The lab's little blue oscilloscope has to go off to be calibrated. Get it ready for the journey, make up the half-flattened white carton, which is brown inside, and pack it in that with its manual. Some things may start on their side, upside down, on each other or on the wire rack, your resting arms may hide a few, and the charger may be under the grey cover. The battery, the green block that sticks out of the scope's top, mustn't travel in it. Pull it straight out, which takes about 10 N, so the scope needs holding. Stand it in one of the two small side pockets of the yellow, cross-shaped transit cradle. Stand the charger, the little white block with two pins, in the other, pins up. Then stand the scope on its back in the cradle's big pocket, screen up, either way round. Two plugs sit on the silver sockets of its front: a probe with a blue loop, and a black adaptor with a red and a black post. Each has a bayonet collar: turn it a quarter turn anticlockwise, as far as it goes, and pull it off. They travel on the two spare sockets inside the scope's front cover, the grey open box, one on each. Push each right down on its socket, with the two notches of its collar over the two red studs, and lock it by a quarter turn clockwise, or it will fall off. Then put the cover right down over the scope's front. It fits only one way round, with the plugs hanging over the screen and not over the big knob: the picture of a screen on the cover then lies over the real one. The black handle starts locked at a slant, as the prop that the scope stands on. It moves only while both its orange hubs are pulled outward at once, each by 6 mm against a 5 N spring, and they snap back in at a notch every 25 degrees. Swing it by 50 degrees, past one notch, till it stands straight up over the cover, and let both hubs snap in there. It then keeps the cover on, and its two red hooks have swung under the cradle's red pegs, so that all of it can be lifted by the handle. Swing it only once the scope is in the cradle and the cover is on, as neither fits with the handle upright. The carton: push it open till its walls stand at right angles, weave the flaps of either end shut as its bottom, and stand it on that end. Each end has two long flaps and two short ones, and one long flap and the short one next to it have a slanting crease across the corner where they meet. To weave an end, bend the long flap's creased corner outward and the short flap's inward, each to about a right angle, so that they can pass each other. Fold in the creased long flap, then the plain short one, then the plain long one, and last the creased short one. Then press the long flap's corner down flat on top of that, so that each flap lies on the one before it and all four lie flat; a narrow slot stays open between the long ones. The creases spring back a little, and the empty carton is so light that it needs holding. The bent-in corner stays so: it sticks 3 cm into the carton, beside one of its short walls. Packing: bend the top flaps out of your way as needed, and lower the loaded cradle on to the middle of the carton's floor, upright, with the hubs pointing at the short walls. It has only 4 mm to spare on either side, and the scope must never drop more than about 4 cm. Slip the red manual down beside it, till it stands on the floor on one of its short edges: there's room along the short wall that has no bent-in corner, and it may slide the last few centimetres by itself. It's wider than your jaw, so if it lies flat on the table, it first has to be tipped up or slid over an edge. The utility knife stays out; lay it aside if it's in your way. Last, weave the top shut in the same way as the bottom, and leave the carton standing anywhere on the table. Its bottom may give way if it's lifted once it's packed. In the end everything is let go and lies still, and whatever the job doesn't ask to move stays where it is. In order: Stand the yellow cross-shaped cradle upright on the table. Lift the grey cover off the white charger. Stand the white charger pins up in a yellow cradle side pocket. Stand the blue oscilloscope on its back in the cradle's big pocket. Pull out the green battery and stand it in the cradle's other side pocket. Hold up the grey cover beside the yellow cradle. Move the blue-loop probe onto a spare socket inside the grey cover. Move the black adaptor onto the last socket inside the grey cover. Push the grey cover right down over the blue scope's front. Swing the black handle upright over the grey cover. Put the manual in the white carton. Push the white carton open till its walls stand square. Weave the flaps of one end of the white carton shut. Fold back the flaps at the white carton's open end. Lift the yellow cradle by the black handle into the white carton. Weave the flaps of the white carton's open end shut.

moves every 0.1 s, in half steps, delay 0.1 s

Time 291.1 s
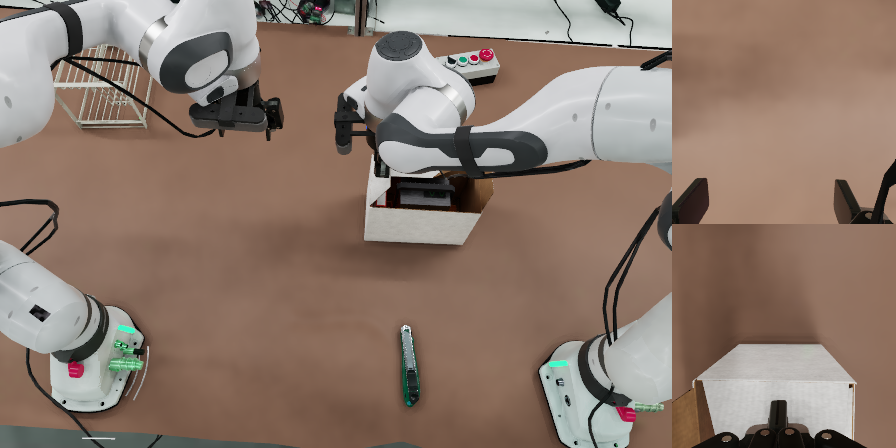C565 R525728391500600500506500600000e611617320 L456701394496600500400496506087e376609311

R521524499
R514516498
R510510498
R510510498
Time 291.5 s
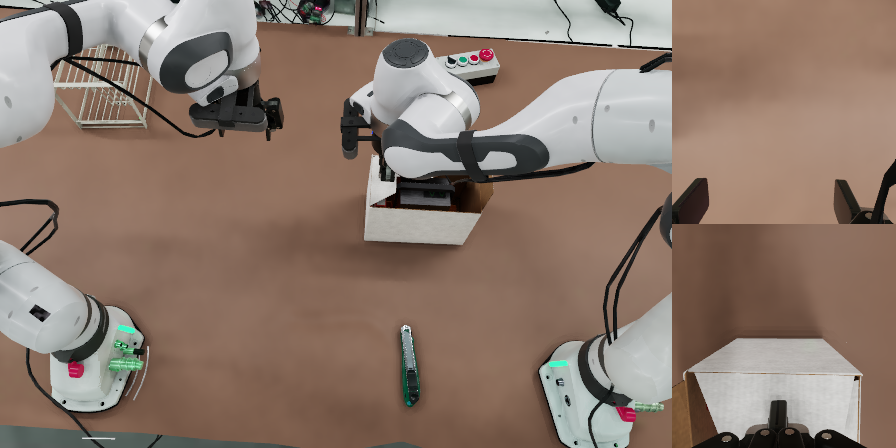C565 R528731391500600500506500600000e612617320 L456701394496600500400496506087e376609311

R513514500
R513512500
R512512499
R510510498
